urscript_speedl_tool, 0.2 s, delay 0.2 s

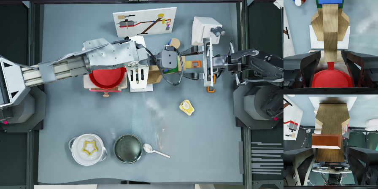R 129 683 131, -92 40 0, 1 3 -100, 49. L -1 698 122, 11 99 1, 6 0 -100, 41. Camera 848, 1 100 5, 100 -1 0

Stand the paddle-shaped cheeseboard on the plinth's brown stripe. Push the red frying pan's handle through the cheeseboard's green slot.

speedl(in_tool([-0.012, -0.004, -0.002, 0.00, -0.03, 0.00]), a=5) # right
rq_move(0) # right
speedl(in_tool([0.000, 0.000, 0.000, 0.00, 0.00, 0.00]), a=5) # left
rq_move(80) # left
